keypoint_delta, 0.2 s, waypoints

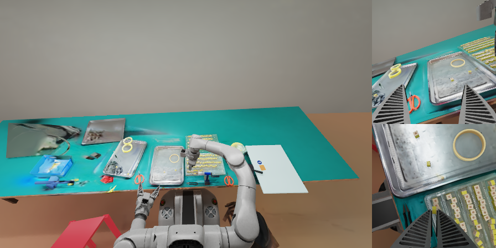R 3 1163 635, -11 99 -3, 29 6 95, 9. L -281 1075 466, -1 38 93, 95 29 -11, 119. Camera 1240, -2 71 70, 100 3 0

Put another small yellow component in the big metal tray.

R453505491487497509483496500 L500500500504501500496499500
